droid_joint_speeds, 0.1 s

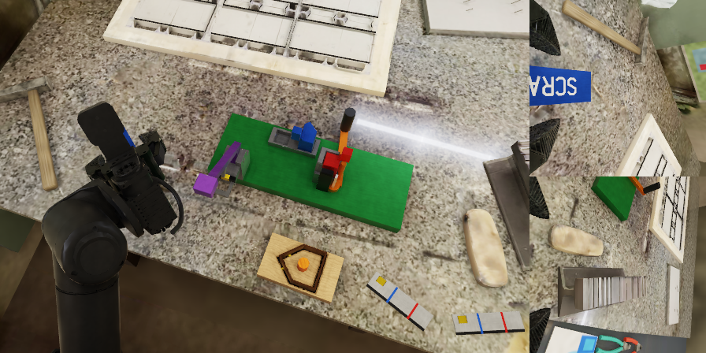R joints 6 -9 -45 -130 25 51 88, 378 -430 164, 74 35 -57, 40 -92 -5, 95. L joints -3 3 15 -130 55 61 77, 454 399 134, 53 59 -61, 75 -66 0, 74. Camera 168 42 796, 41 12 -90, 27 -96 0

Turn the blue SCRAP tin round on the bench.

[0.00, 0.00, 0.00, 0.00, 0.00, 0.00, 0.00, 0.00, 0.16, 0.37, -0.26, 0.24, 0.25, -0.60, 0.07, 0.30]
